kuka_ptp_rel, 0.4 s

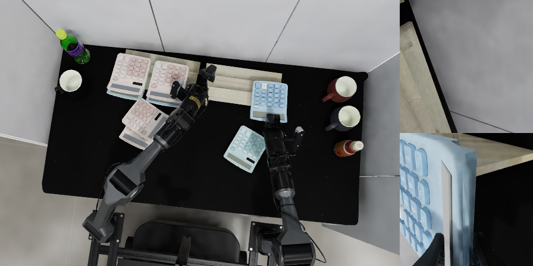R joints 7 85 -57 -14 17 109, 418 -263 158, 76 4 -65, -65 2 -76, 15. L joints -38 127 -118 24 28 -117, 542 -39 172, 78 -34 -52, 48 -21 85, 99. Camera 192 -39 1394, 13 1 -99, 7 -100 0

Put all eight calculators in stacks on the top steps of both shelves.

R: PTP_REL {A1 -0.20, A2 -0.08, A3 0.29, A4 0.62, A5 -0.53, A6 -0.44}
R: GRIP(28.0)
L: PTP_REL {A1 0.03, A2 -0.01, A3 0.10, A4 0.27, A5 -0.42, A6 -0.02}
L: GRIP(99.4)
